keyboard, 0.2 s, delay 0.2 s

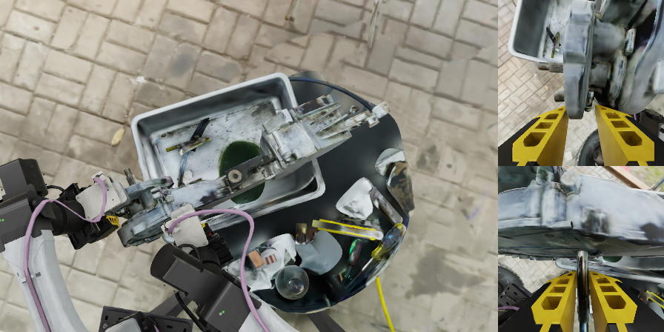R -105 971 11, -25 81 53, 89 -2 45, 16. L -271 961 51, 42 90 14, 51 -11 -85, 35. Camera 1193, 0 99 14, 100 0 0

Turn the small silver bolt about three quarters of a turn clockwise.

R> x16 L> f1 x1
